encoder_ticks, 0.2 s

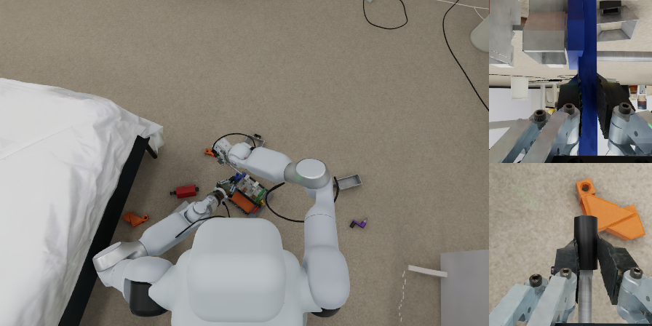R joints 8 83 -81 56 83 -27 3, 572 122 129, 31 40 -86, 79 -61 0, 19. L joints 47 -52 30 -92 146 -4 11, 452 23 150, 69 -53 -50, 61 79 0, 13. Camera 43 -14 1495, 34 0 -94, 1 -100 0
2140,2995,1128,2684,2994,1745,2086,19,2588,1458,2385,1005,3705,2001,2169,13

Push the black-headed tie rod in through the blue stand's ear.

2140,2981,1128,2703,2995,1747,2092,6,2588,1458,2385,1005,3705,2001,2169,2
